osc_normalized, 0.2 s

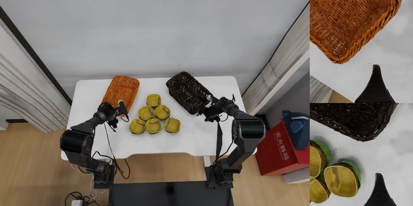R 303 -239 141, 16 30 -94, -44 -83 -34, 50. L 290 289 159, 30 16 -94, -85 -41 -33, 48. Camera -188 31 1152, 50 1 -87, 0 -100 -1

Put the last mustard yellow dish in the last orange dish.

[-0.006, 0.003, -0.001, 0.000, 0.000, 0.000, 0.01, 0.000, 0.000, 0.000, 0.000, 0.000, 0.000, 0.00]
